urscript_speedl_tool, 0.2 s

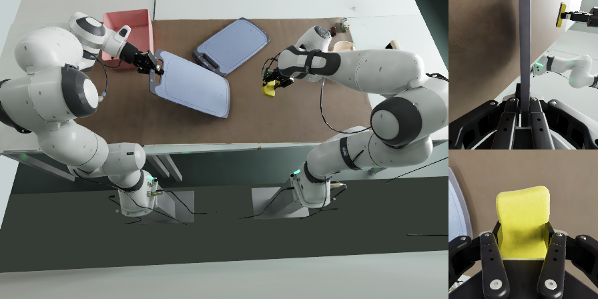R 219 938 680, -37 93 4, 93 37 -9, 51. L -261 835 671, 82 52 -25, 54 -84 -1, 8. Camera 1041, 1 93 36, 100 -1 0

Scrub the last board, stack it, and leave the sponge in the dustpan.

speedl(in_tool([0.047, -0.254, 0.209, 0.01, 0.01, 0.00]), a=5) # right
rq_move(222) # right
speedl(in_tool([0.012, -0.124, 0.065, -0.14, -0.14, 0.08]), a=5) # left
rq_move(254) # left
